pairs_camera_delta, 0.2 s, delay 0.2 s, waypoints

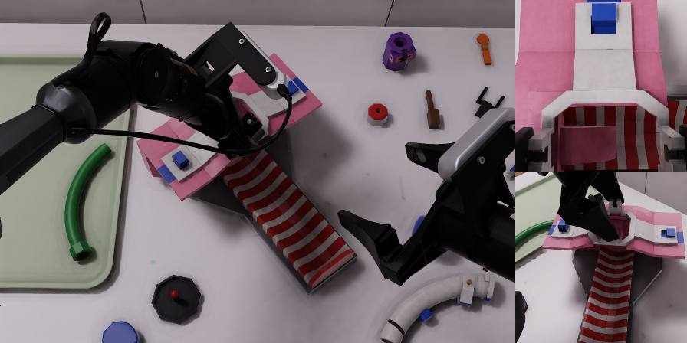R 129 16 671, -64 -33 69, 70 -63 34, 100. L -28 -74 831, 43 9 90, 61 71 -36, 78. Camera 864, -1 -43 -90

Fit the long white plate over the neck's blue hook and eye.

R: position x=+0 y=+0 z=+0 rotation rx=+0.5 ry=-0.1 rz=+0.0 grip=+1 | L: position x=+0 y=+0 z=+0 rotation rx=+0.2 ry=+0.3 rz=-0.2 grip=-8
